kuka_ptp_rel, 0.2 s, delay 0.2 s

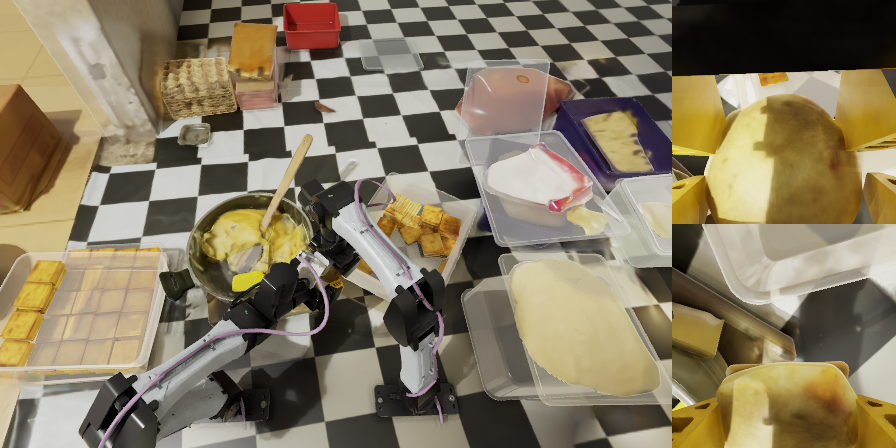R joints 34 110 112 -93 0 79, 288 -35 199, -2 0 -100, -71 -70 2, 59. L joints -41 62 35 2 4 2, 262 -14 192, 64 -64 -43, -71 -71 0, 75. Camera -108 -17 967, 55 -3 -83, -3 -100 1

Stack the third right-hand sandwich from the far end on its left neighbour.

R: GRIP(56.9)
L: PTP_REL {A1 -0.06, A2 -0.16, A3 0.17, A4 -0.58, A5 -0.06, A6 -0.03}
L: GRIP(65.4)
